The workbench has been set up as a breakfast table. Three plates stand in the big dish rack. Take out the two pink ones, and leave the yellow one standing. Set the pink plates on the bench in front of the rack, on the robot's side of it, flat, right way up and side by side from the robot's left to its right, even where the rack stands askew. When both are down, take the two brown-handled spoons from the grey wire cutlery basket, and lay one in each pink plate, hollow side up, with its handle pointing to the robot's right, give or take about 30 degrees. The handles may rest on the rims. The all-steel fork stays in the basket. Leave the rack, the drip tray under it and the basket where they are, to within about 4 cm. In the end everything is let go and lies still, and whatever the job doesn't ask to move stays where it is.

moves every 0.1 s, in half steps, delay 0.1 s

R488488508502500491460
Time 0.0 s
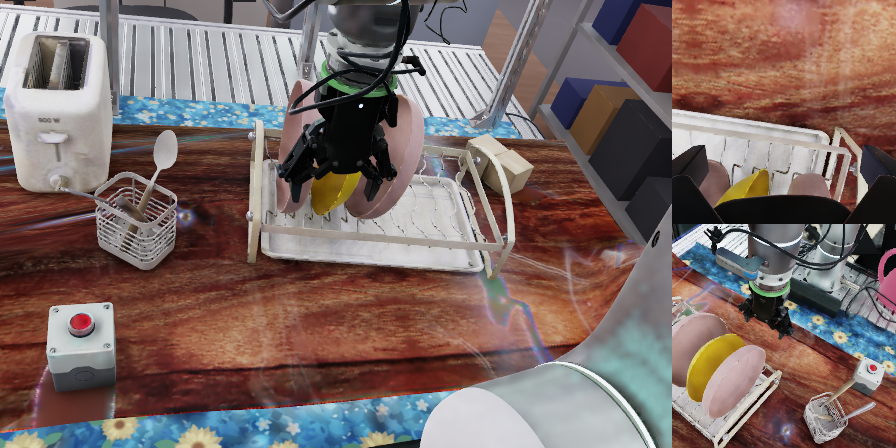C543 R527643411503600495403501476094e552488311

R475476513505502483460
R450462523506498476460
R439456527506498468460
R425446543509498460475
R416440554508498454483
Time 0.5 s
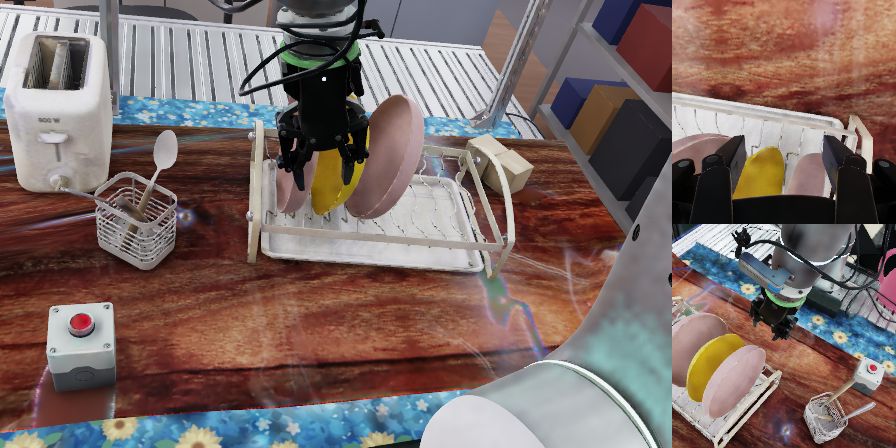C543 R521634416529596499406529482035e544491318

R408442571511498451500
R409444582512498450500
R425458586511500448500
R439470590512502447500
R462486586512504450500
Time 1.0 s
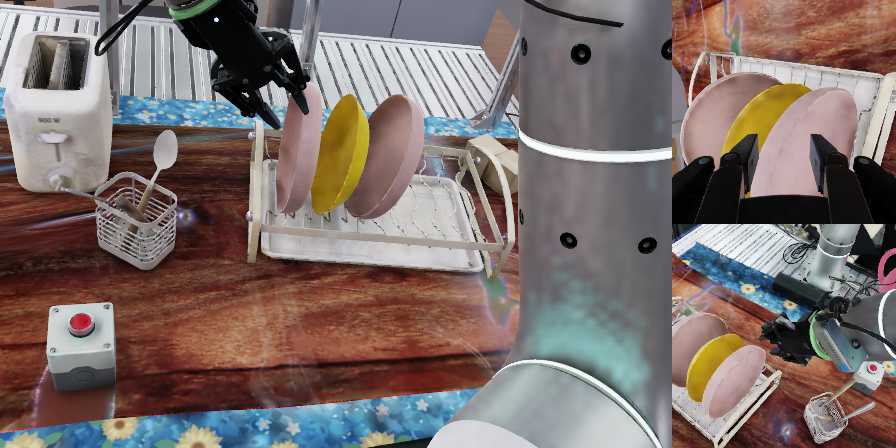C543 R508620433570571506430571488034e518504337

R477498578511504454500
R496504563509504463500
R508510552508502470500
R515510534506502478500
R518512521503502487500
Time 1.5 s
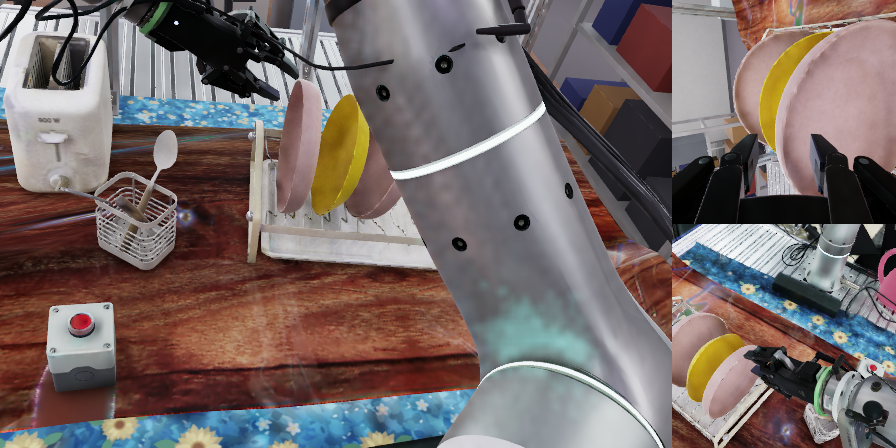C543 R508620446589545508455589495034e494525348

R514506512501502493500
R506500505
hold
hold
hold
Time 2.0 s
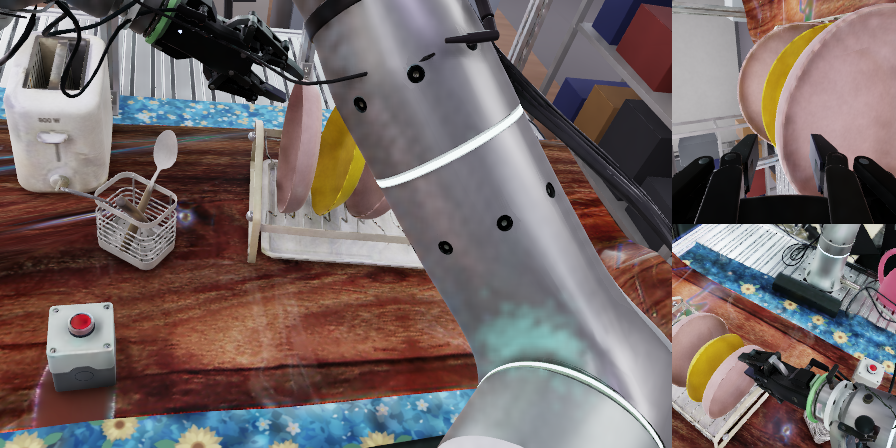C543 R509621448590543507457590495034e492529350

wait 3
R510504501
R519508503
R530512502
R536512502
R531510501
R524508500
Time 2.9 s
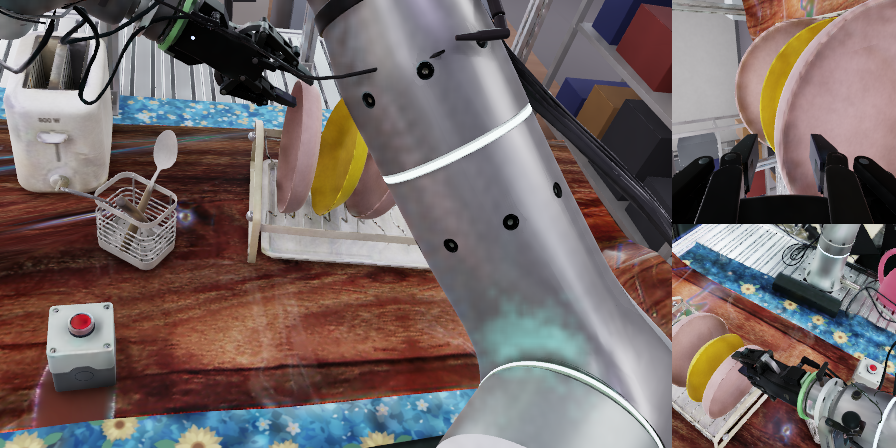C543 R514623449590543508458590495034e493528351

R511504499502500501466
R506502500502500501466
R503500500500500500468
R501500498500500500485
hold
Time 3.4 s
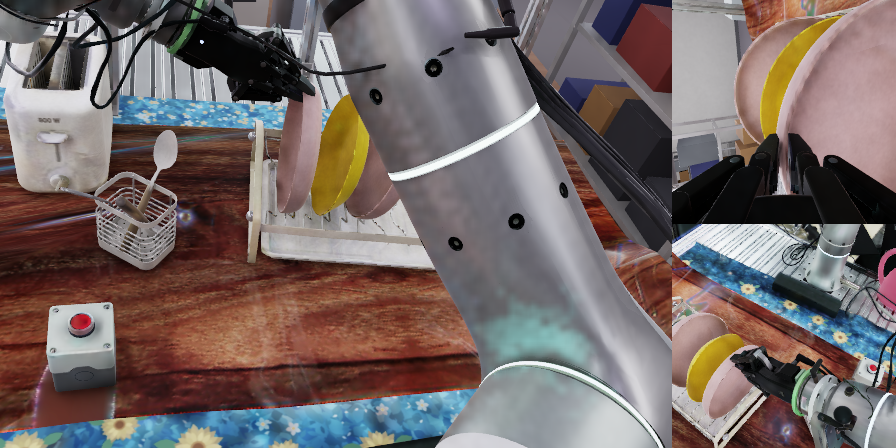C543 R516624449590543508457590496003e495526350

hold
R500486500
R500470500
R500450500
R499438502
R502424491
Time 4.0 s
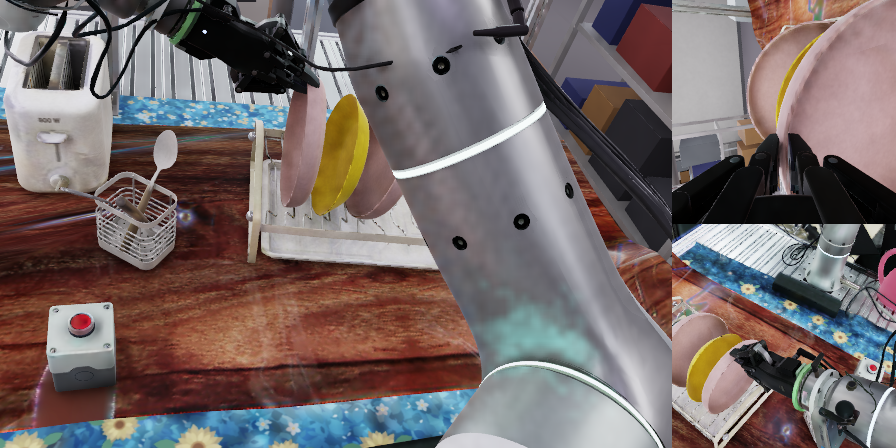C543 R517618448590542507458591495003e496524349

R509414481502500504497
R522410466500498506497
R530412454499498507497
R540432437497498513497
R544452429495498517497
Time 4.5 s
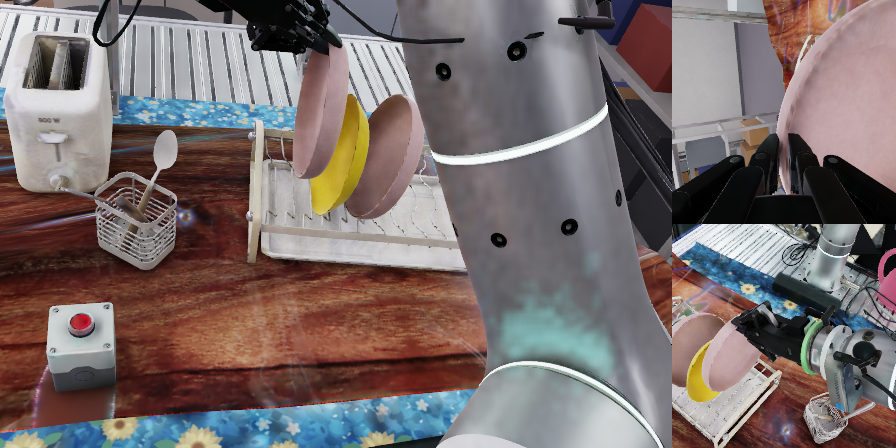C543 R522599441588546508454589495003e507511340

R552478423494496524497
R556496421493494529497
R559520418491494535497
R557538420490494539497
R562550421488494540497
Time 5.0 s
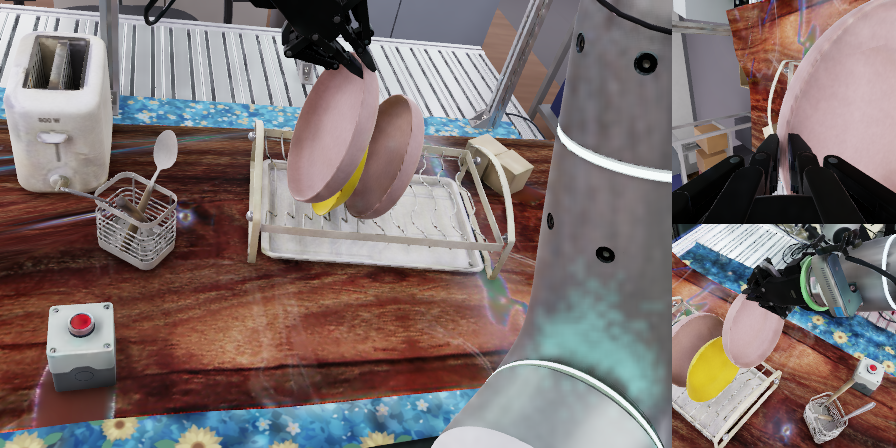C543 R533600423570571508431571486003e536492320

R564554421490494542497
R564558421490496542497
R566558419490496542497
R563564425490496542497
R565566429491498543497
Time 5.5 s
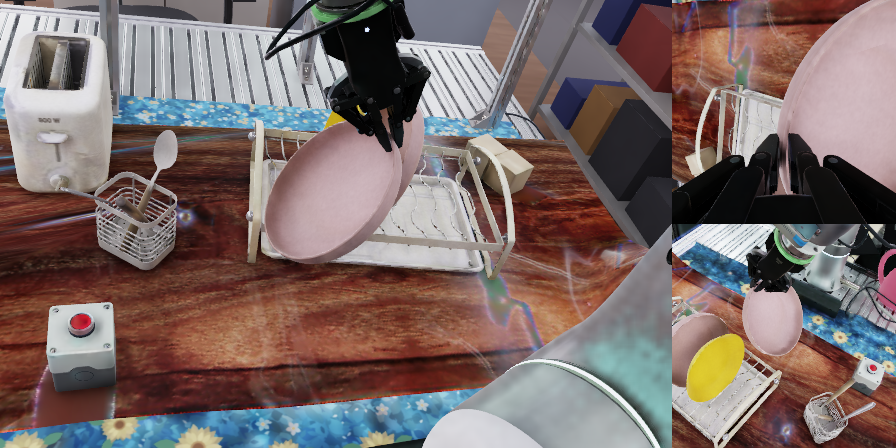C543 R542614408541591504412541475003e558487299

R561576437490500542497
R556582443490500542497
R547592453488500540497
R544598459488502540497
R538604469487502539497
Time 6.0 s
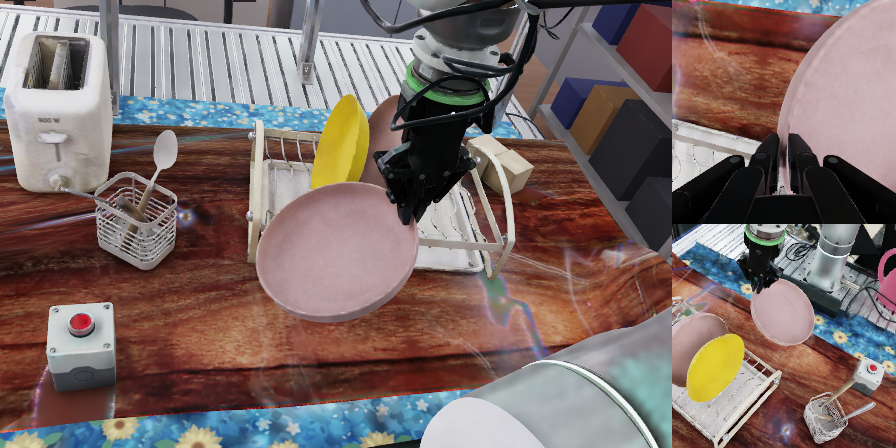C543 R551635395499600497406498465003e566488289

R537610474487502539497
R536608481487504533497
R537602485488506526497
R532586497491504519497
R531574501492504515497
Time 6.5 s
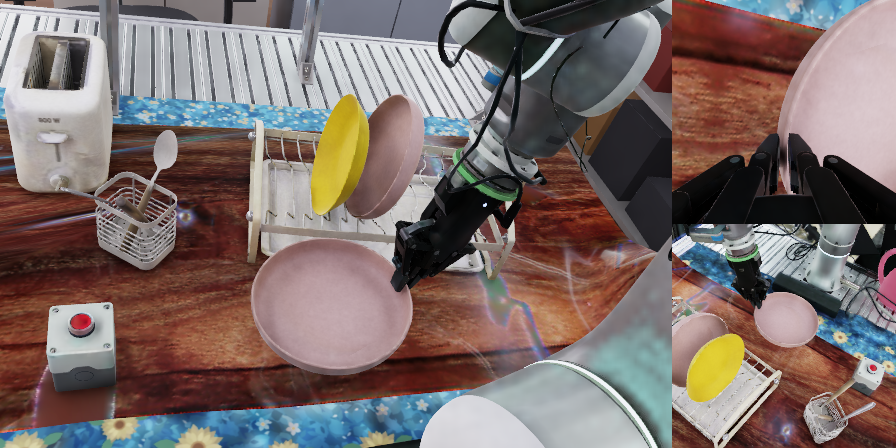C543 R554658389471595488413469463003e557488309

R523558504495504509497
R522548506497504503497
R509526505
R506510502
R500500506
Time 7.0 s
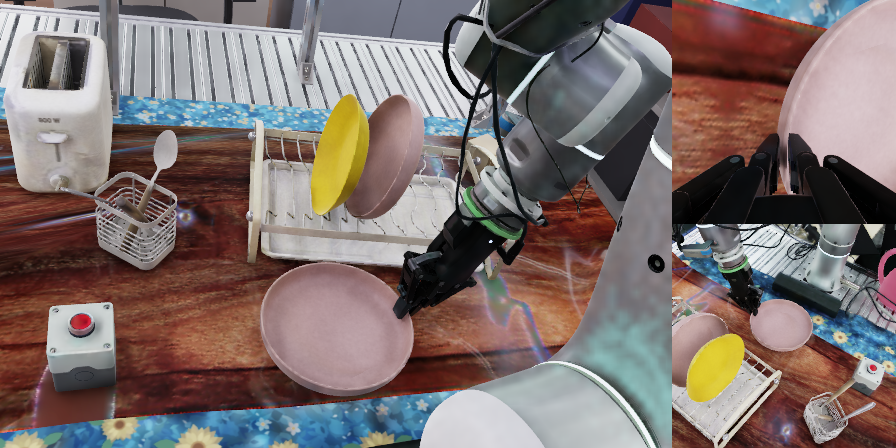C543 R557669389465593486414462465003e549492328

R500498506
R499498504
hold
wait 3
R502514501
R502530501
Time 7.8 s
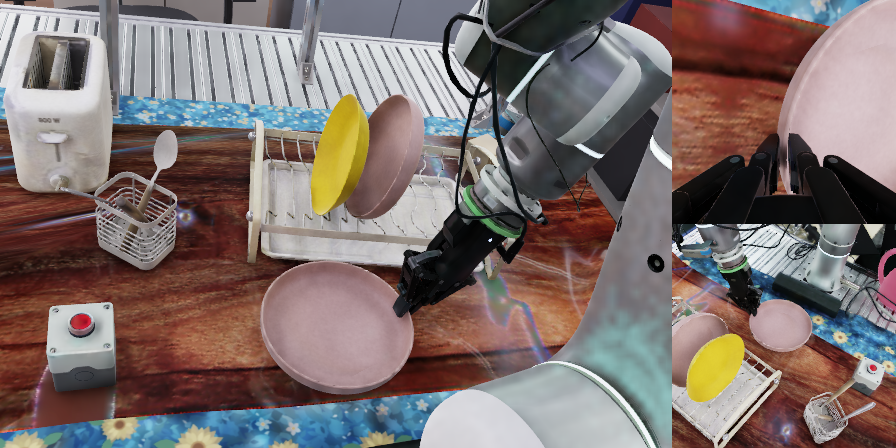C543 R557669390465593487414462465003e549493330

R505544497
R505552494
R505540494
R504524495
R503510500
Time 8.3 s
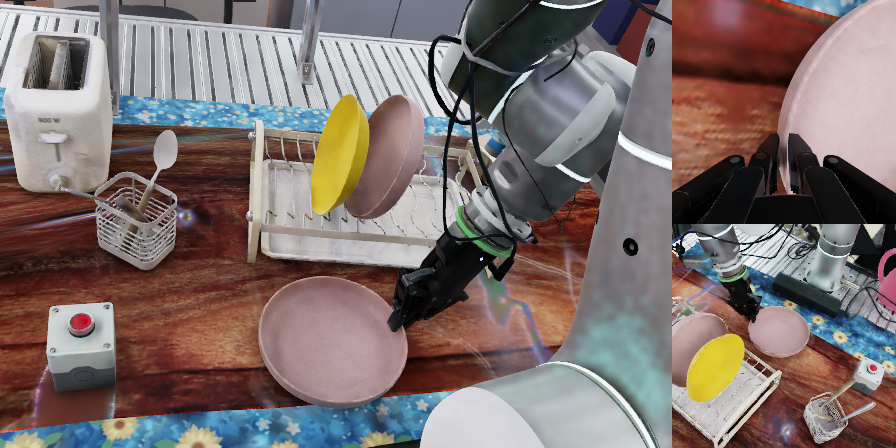C543 R558678390465593486414462465003e546496338

R502504501
R500502500499500502525
R500502500499500502525
R501502498498502499524
R500500497498500499511
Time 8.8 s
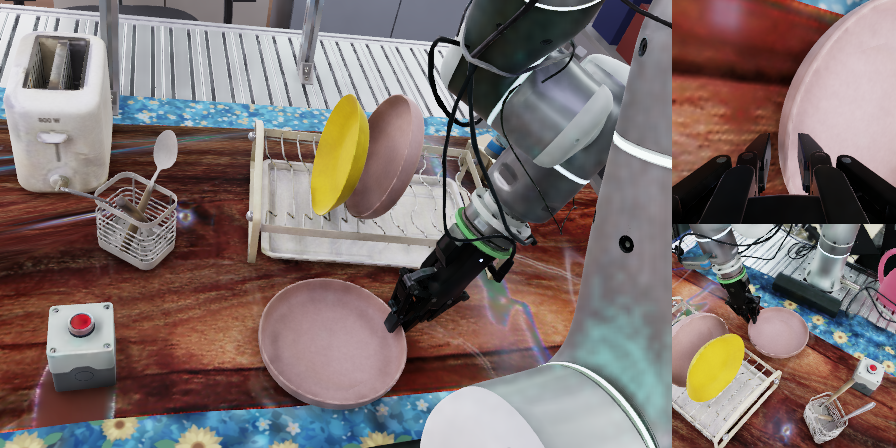C543 R558679390465593486414462466028e546497339

R498500496
hold
hold
hold
R502484504501502498500
R502468510501502496500
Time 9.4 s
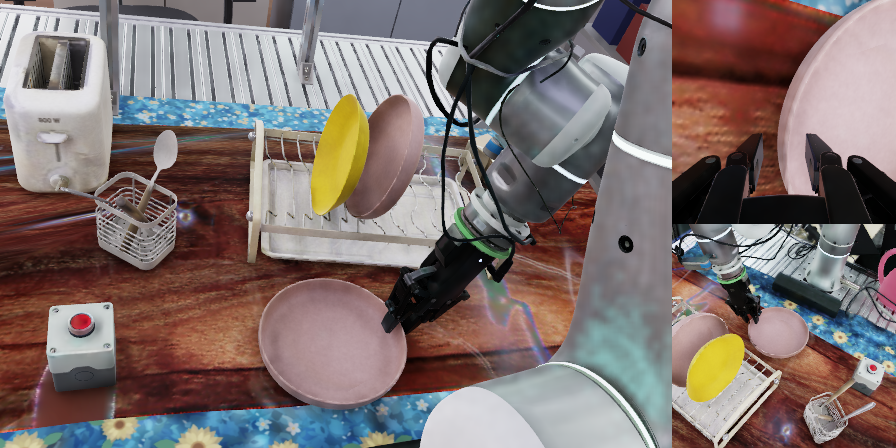C543 R558678390465593485414463466028e546496336

R496446523504502490500
R489434533505504486500
R475414547509504478500
R469400553511504472500
R452392564512502468500
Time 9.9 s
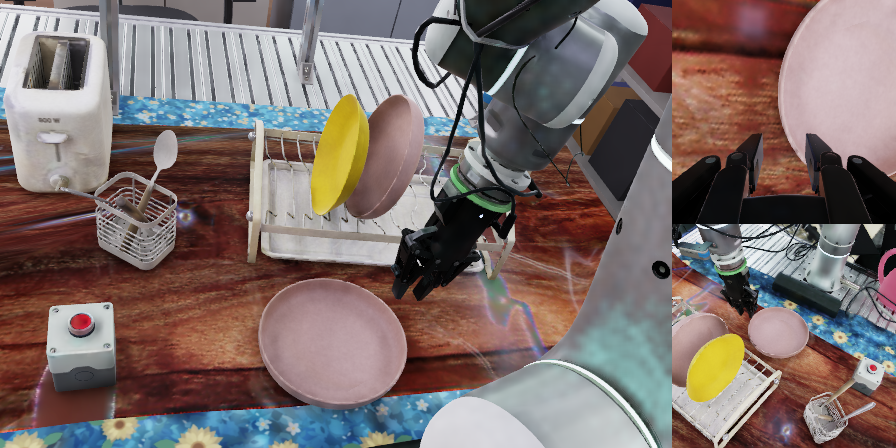C543 R558661399483598490406481472028e549490321

R446394570512502465500
R441396579512500462500
R443396589512502462500
R446398601513502461500
R450400611513504461500
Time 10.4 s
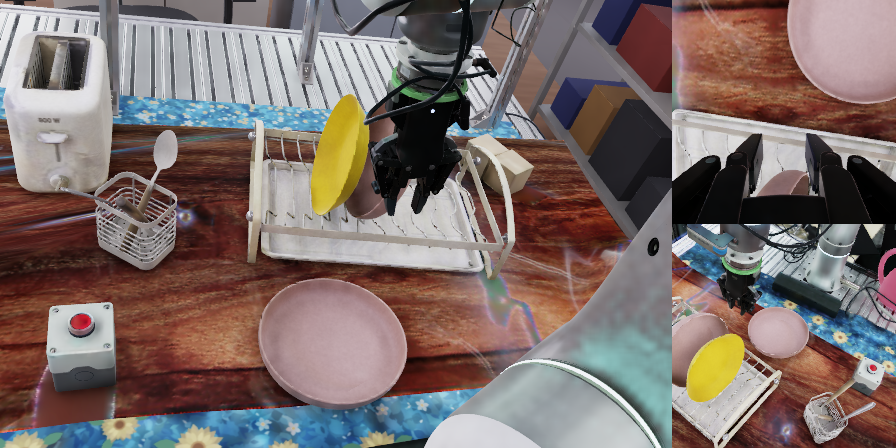C543 R552639415515599497403514479028e552488309

R459414613510504458500
R468424618511506457500
R482446612513508458500
R492462603510506461500
R508484582508506467500
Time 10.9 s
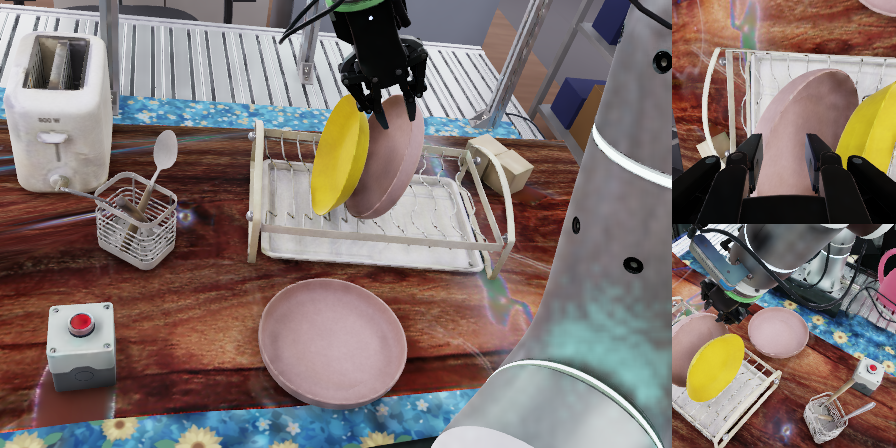C543 R547620439550586503414550489028e535492324

R517498568507508471500
R521508545504506480500
R520514531503504487500
R514510515
R506504508
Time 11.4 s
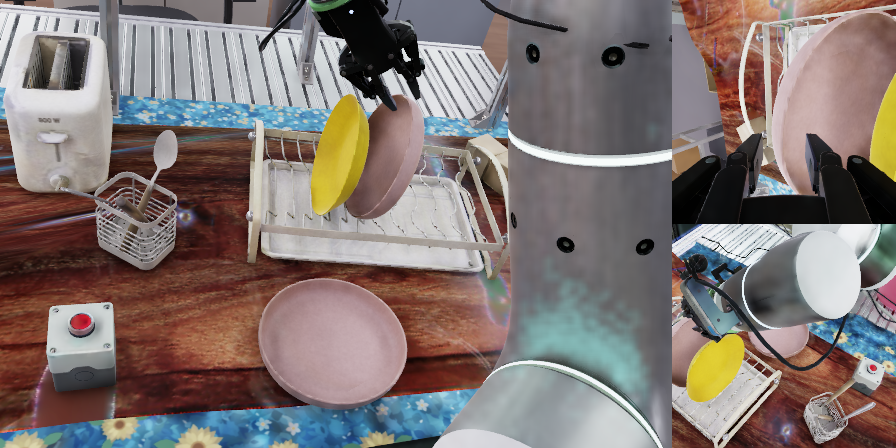C543 R551621451566575503425566495028e521500335

R503498505
R502498504
R502498504
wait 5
R507506501
R514514499
R522522496
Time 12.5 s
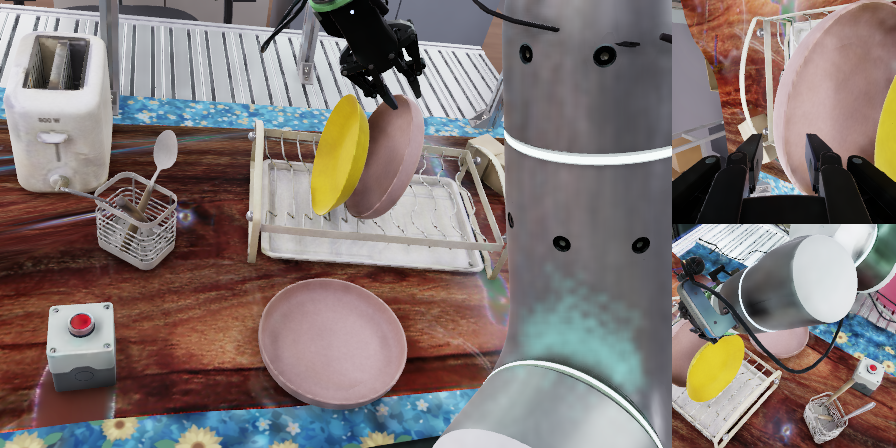C543 R552621453566575504425566495028e520501336

R528526493
R524522494
R518516495498500499500
R510510495498498499472
R504506495498500499472
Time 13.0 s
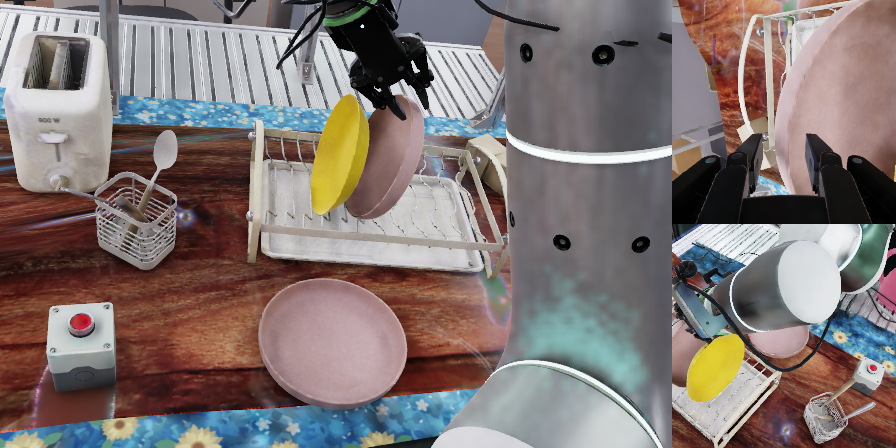C543 R556625453566575504425566495027e520501337

R502504494498500499475
R500502497500500500491
hold
hold
hold
R504488498499500489496
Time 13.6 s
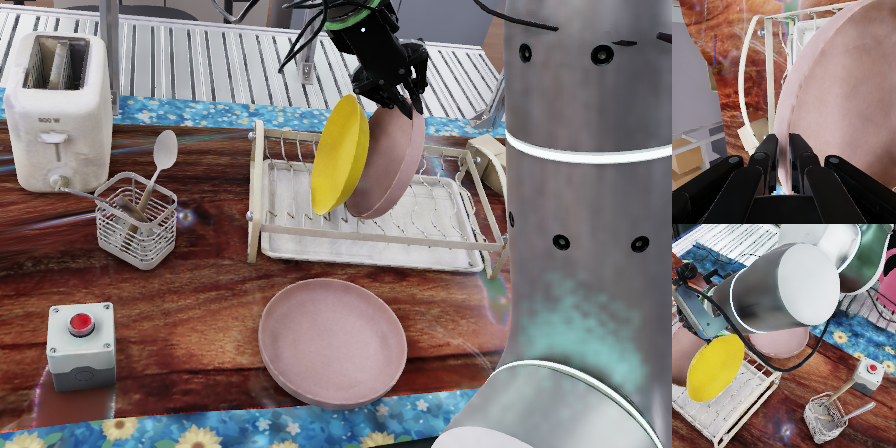C543 R557626452566575504425566495004e520502337

R508478499500500479496
R509464502501498477497
R513452503502498480497
R528438498502500491497
R539430495502500501497
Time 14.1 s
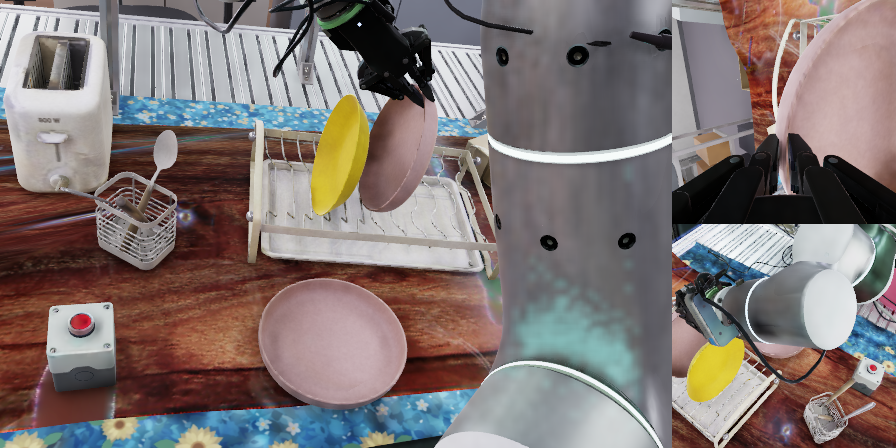C543 R560618451577564505436577495003e518502336

R557424481499500510497
R569428467499500513497
R580454448497500519497
R584478435494498524497
R587508422494496532497
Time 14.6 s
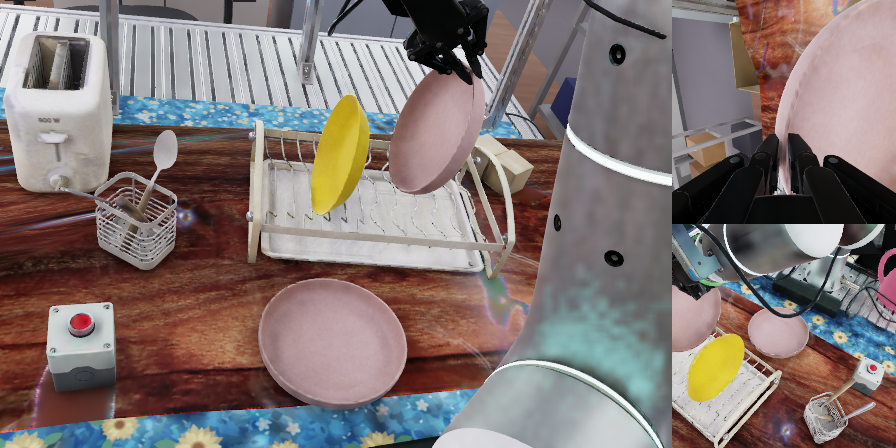C543 R575604444568573505428568490003e537492322

R585528415494496534497
R581550408491496537497
R574566410491496540497
R574574410491498540497
R575576409491498540497
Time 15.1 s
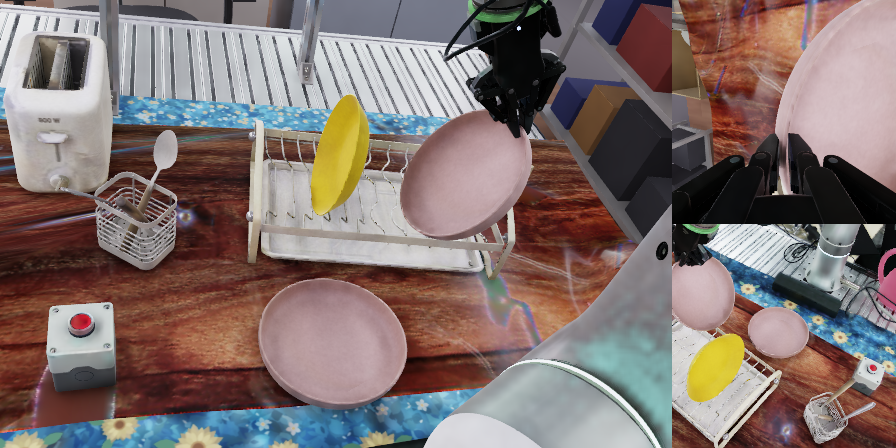C543 R591616426539592503410539479003e557487306

R572578412491498540497
R570580418490498542497
R568584429490500542497
R570584442490502539497
R570588457490502536497
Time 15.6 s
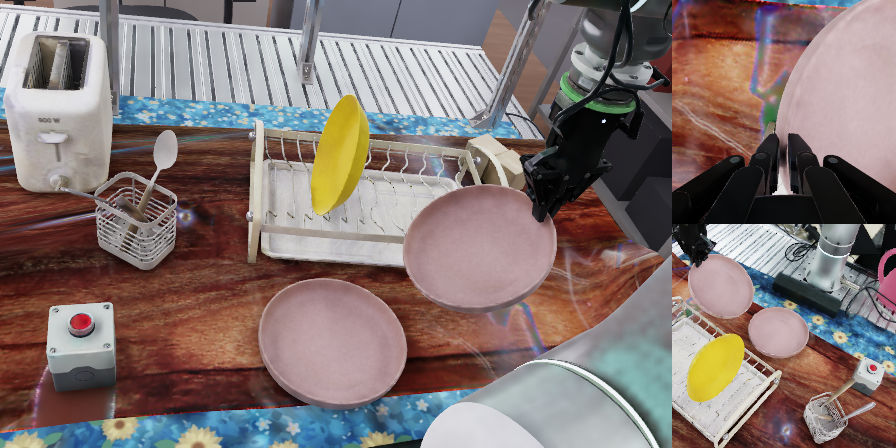C543 R601635409504600497405503469003e561488306

R572590470490500536497
R575590484489502530497
R578592496489504525497
R561584500491500519497
R544578501493498517497
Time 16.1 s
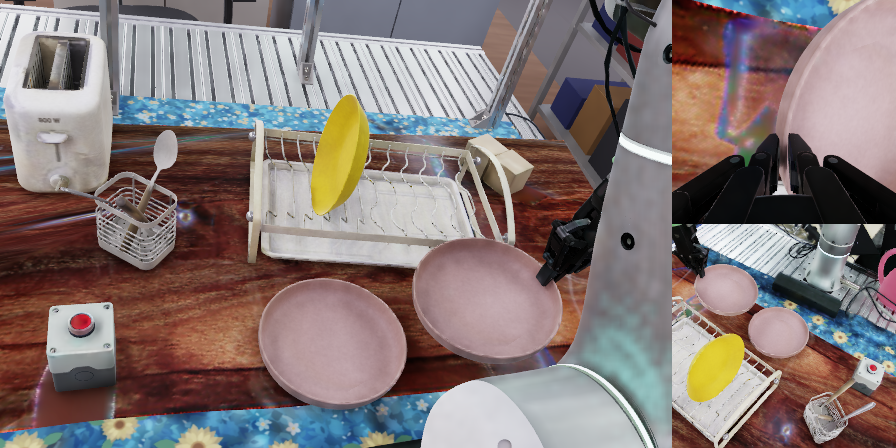C543 R610657401472595489411470467003e552500345

R524562503495498512497
R517550505496498505497
R503526505
R499510504
hold
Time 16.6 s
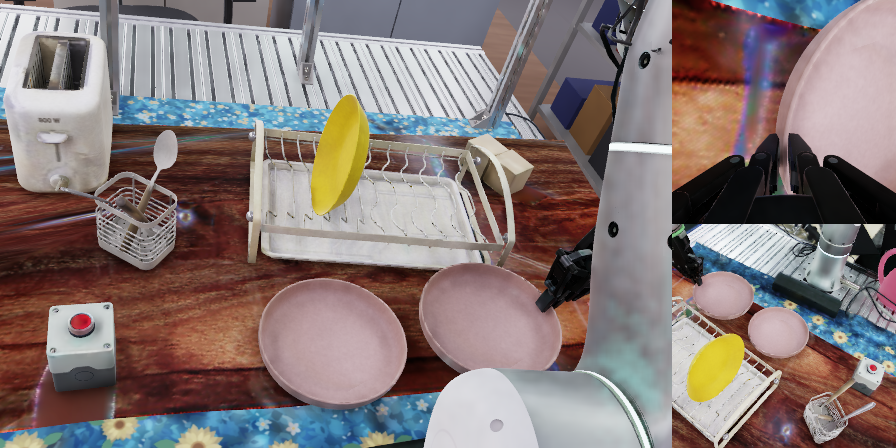C543 R614669401465593486414462467003e559511360

hold
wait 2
R500514500499500504497
R500528500498500509497
R504542498498500509497
R507546501498498509497
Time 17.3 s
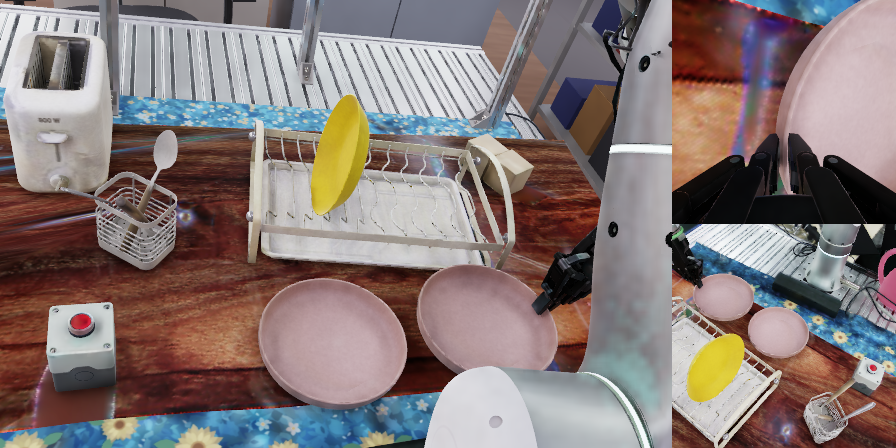C543 R614673402461591485416458467003e562515363

R504534501498498506497
R504522501
R502510504
R500504503
R502502501500500500525
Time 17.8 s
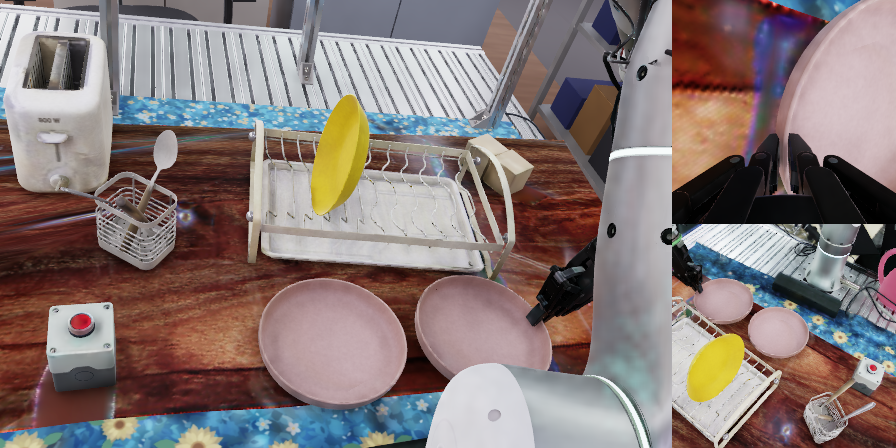C543 R614678401458589484417455466003e565519367

R502500501500500500525
R502500501500500500524
R500500500500500500510
hold
hold
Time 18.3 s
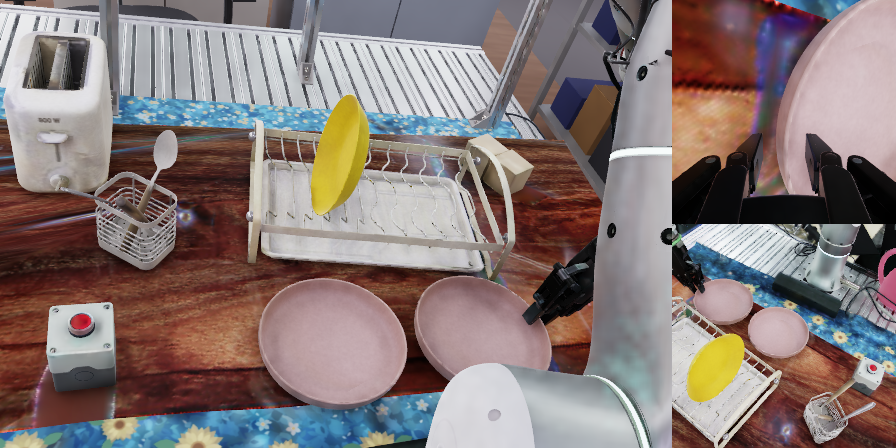C543 R615678402458590484417455466028e565518366

R499486502500502500500
R497470503501504498500
R485448511505508494534
R471436515509514492534
R444420515512518492532
R428412509512522489519
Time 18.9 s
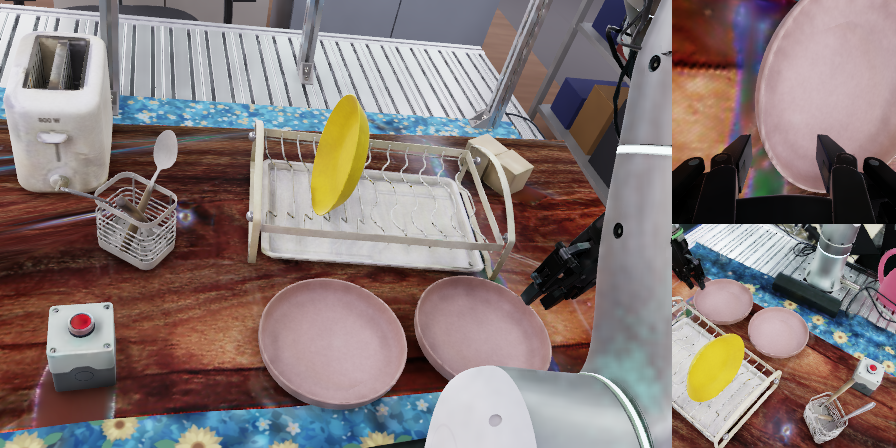C543 R610667405462592492412462473056e560508353

R399414509515522489505
R371422507516520490500
R348438497514516493500
R338450493514512496500
R329462488513510498500
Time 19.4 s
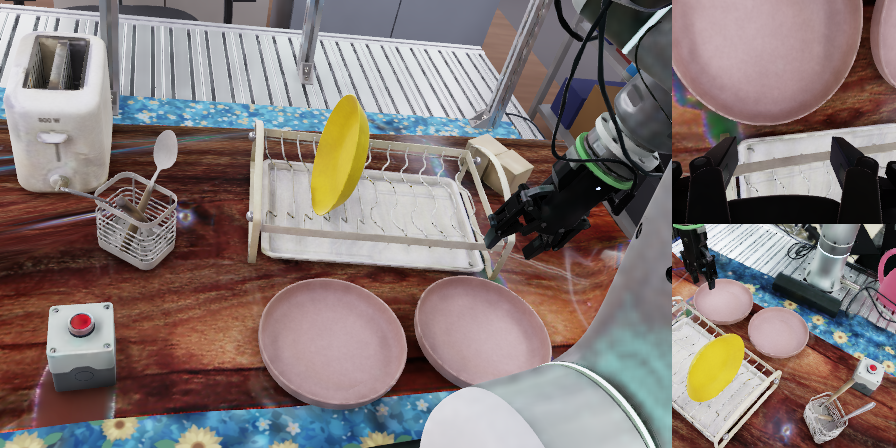C543 R590650410475596509404476490062e555490320

R322470487510506498500
R322474484508502497500
R329474488508502494500
R334474489508502494500
R338474491509502492500
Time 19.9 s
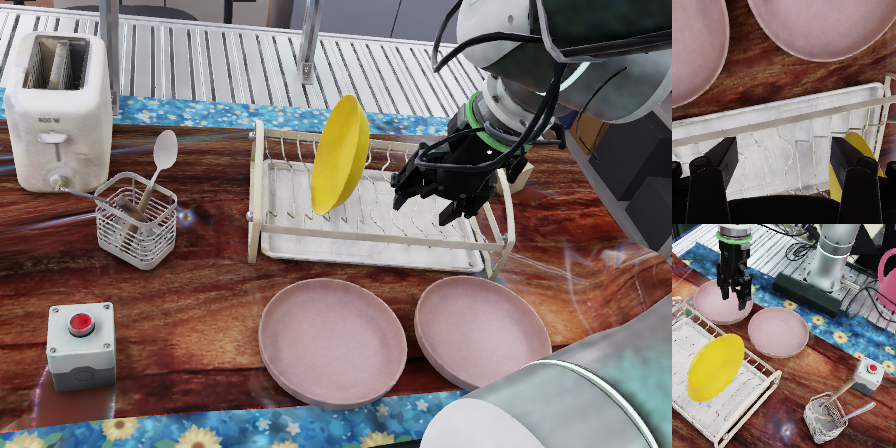C543 R553641412481596520402480503062e566488291

R342472495508504491500
R342472495508504491500
R346472500509504489500
R347474501509504489500
R345480510511506488500
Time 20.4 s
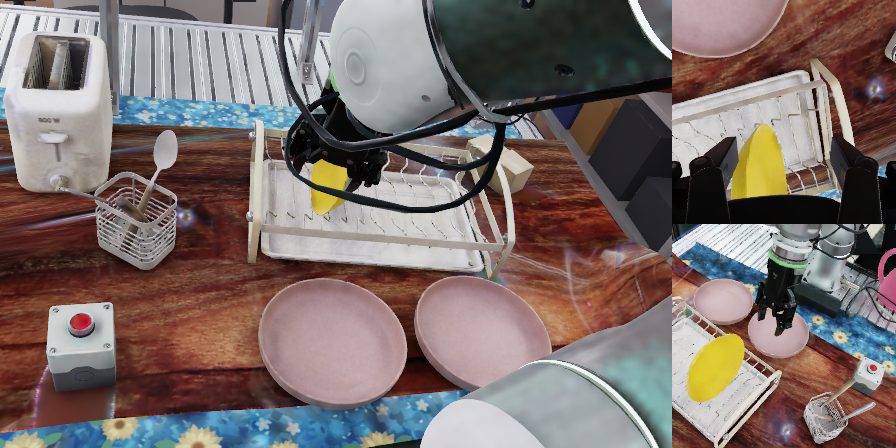C543 R515632413493595530402488516062e563488290

R345486516511510488500
R348500521512512486500
R350506528515516486500
R360520534512516486500
R372528539511514488500
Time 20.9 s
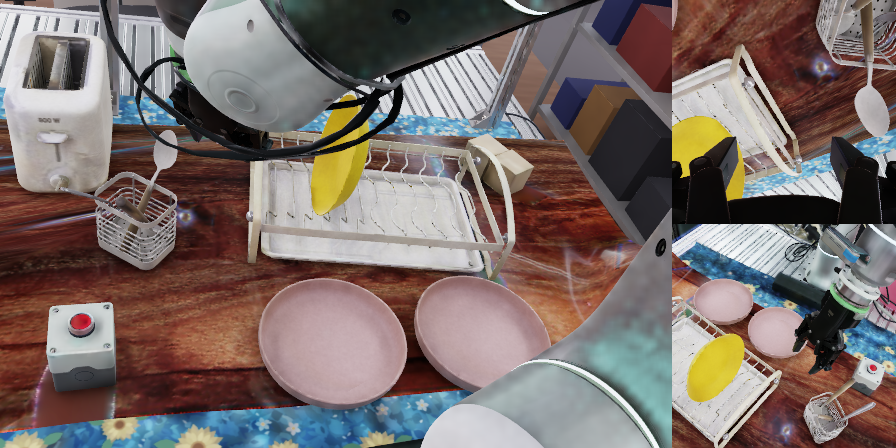C543 R482632420510591541406496533062e551488307

R396530539509514489500
R414530534508512491500
R445526529505508494500e447524560
R465524525503504497500e466520545
R484514512
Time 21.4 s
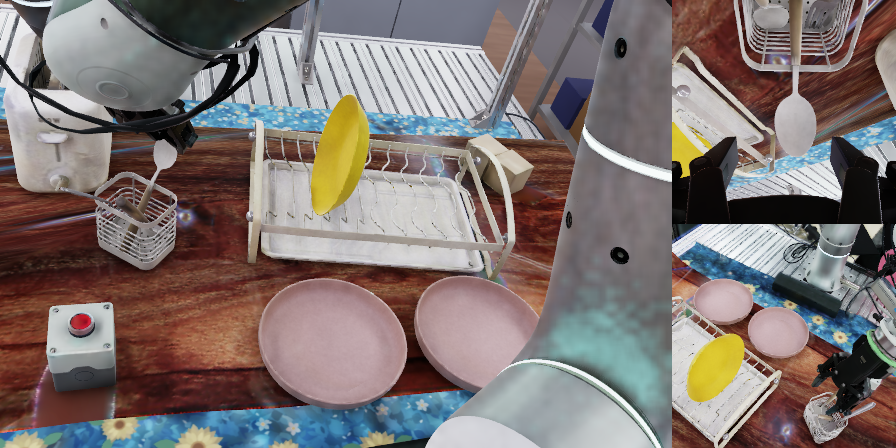C543 R466639427521587545409500542062e535493324

R493504505
R496498502
hold
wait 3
R502514507
R505526512
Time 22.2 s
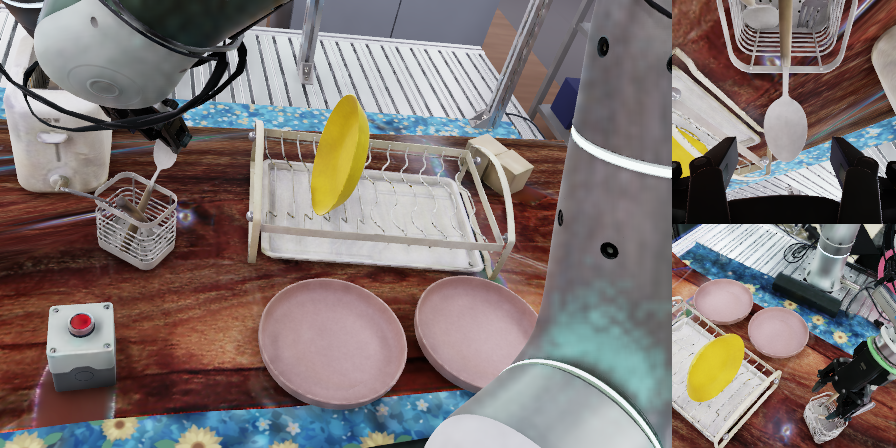C543 R464640428520587545409500542062e533494327

R514542520
R523550525
R523544520
R521534513
R512518508498502499460
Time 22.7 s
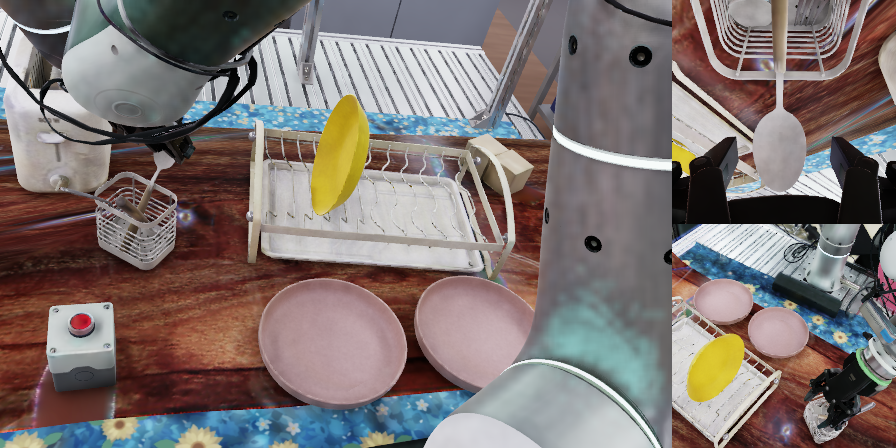C543 R465647433520587545409500542062e530496331

R507508504498502499460
R505502504500500500460
R502498504500500500460
R504500501500500500461
R504500501500500500461
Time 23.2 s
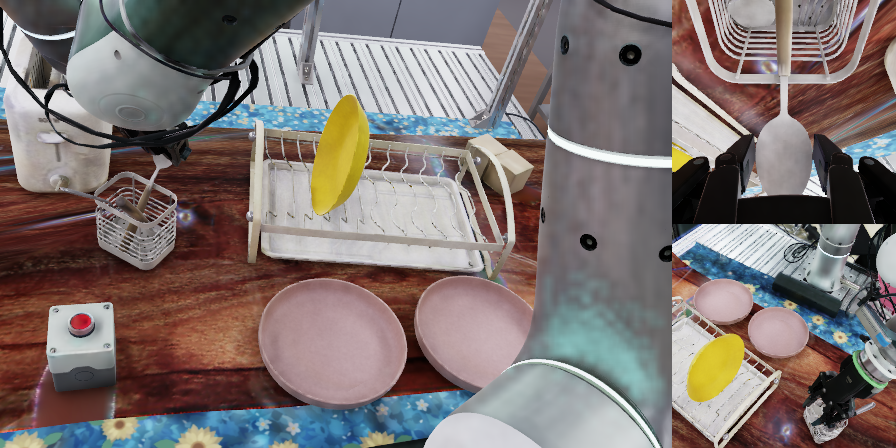C543 R466649433521587544409500542039e529497332

R503500503500500500461
hold
hold
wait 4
R500496500504500498490
R500492500505500497490
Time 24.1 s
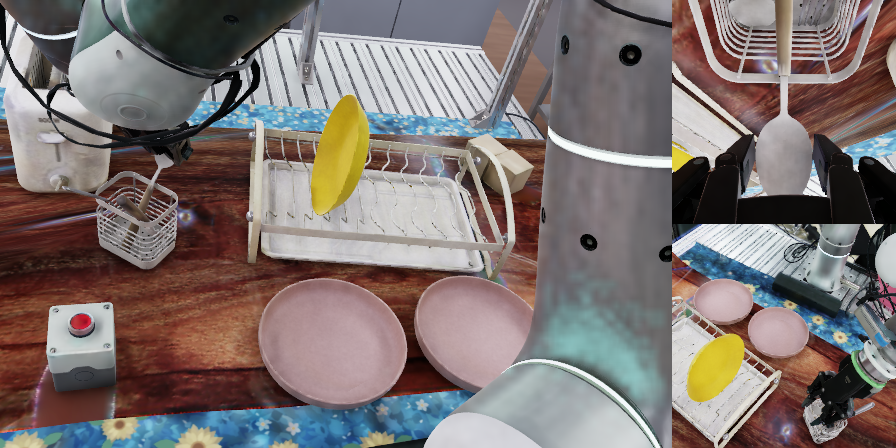C543 R467649434521587545410500543039e529497332

R501486498507500495490
R499478502510500495490
R499464504511498496490
R502452507510498495490
R507434514508500497490
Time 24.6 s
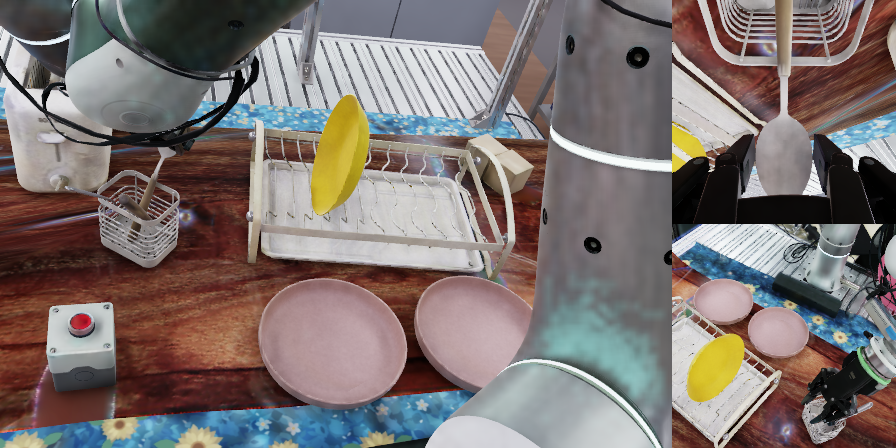C543 R468643435525582551409501542039e531495328

R503422518507500498490
R504410520501494498490
R505404518497490497490
R517406515491484495490
R522412509488476492490
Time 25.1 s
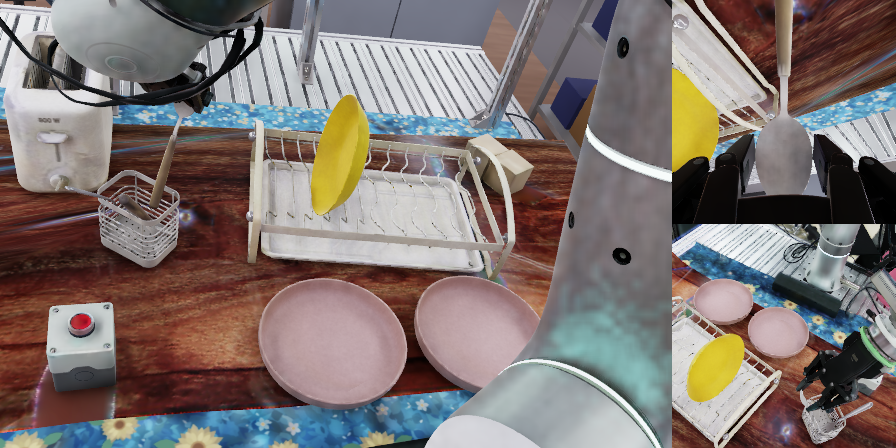C543 R474625438526582551406508534039e538492321

R532430497485470490490
R540448482479464484490
R550474464475460483490
R551488454475458483490
R557508441475458480490
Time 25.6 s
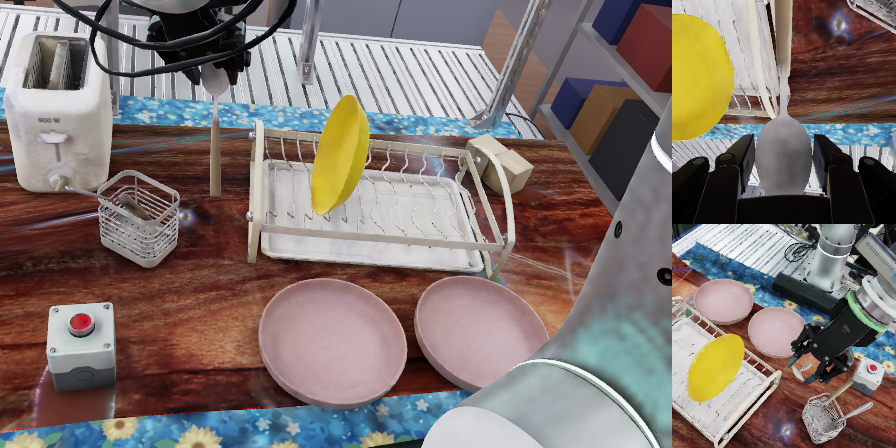C543 R484615433522588542403525500039e547489313

R559524432473458479490
R562534427472456478490
R565538426472456478490
R565540424472456478490
R565542424473456476490
